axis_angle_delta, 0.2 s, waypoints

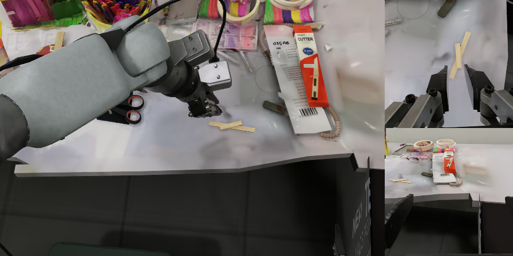R 413 -206 138, 94 16 -30, 15 -99 -3, 100. L 621 57 87, 14 -39 -91, -94 -35 0, 18. Camera 153 58 1113, 38 3 -92, 9 -100 0

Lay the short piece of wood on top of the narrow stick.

done
